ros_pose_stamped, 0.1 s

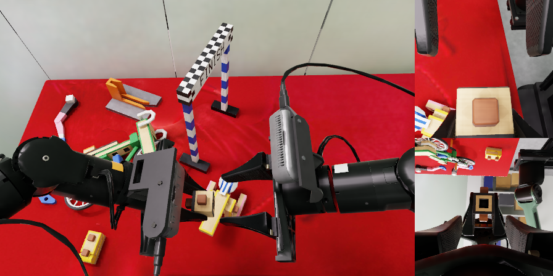R 153 -24 301, 8 89 -45, -100 7 -5, 56. L 158 25 262, -3 -74 -67, -100 7 -3, 31. Camera 13 -3 693, 52 3 -85, -1 -100 -4
right_pose: {position: {x: 0.1533, y: -0.0236, z: 0.3012}, orientation: {x: -0.591, y: 0.613, z: 0.344, w: 0.397}}
right_gripper: {position: 0.0556}
left_pose: {position: {x: 0.1584, y: 0.0251, z: 0.2621}, orientation: {x: 0.618, y: -0.674, z: 0.287, w: 0.287}}
left_gripper: {position: 0.0309}

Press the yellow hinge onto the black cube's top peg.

right_pose: {position: {x: 0.1550, y: -0.0077, z: 0.2910}, orientation: {x: -0.585, y: 0.605, z: 0.352, w: 0.410}}
right_gripper: {position: 0.0547}
left_pose: {position: {x: 0.1592, y: 0.0230, z: 0.2653}, orientation: {x: 0.617, y: -0.672, z: 0.289, w: 0.289}}
left_gripper: {position: 0.0000}
